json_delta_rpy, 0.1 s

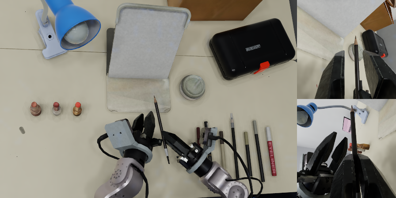R 299 -26 88, 65 76 0, 16 -14 -98, 6. L 335 27 113, 89 -31 -32, 5 -64 77, 24. Camera 142 206 874, 29 -23 -93, -2 -97 23

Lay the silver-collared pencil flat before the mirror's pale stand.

{"right": {"grip": 0.00}, "left": {"position": {"x": 0.2, "y": -1.5, "z": 0.9}}}
